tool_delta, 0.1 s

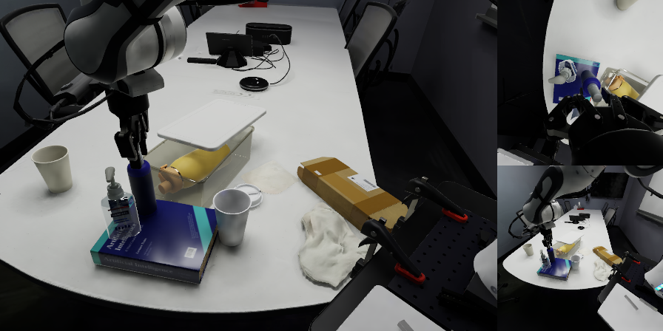R -216 408 597, 1 100 0, 1 0 100, 50. Camera 610, 3 57 82, 100 -5 0

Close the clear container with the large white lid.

R500500494500500500501
